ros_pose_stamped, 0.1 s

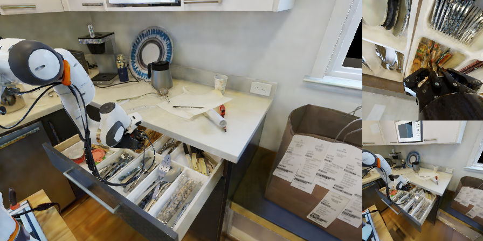R 608 175 -128, 45 12 -88, -45 89 -11, 15. Camera 137 -554 536, 63 57 -53, 66 -75 -2
pose: {position: {x: 0.6076, y: 0.1753, z: -0.1276}, orientation: {x: -0.237, y: 0.941, z: 0.004, w: 0.243}}
gripper: {position: 0.0147}

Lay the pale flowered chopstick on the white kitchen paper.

pose: {position: {x: 0.6085, y: 0.1727, z: -0.1375}, orientation: {x: -0.239, y: 0.941, z: 0.002, w: 0.239}}
gripper: {position: 0.0153}
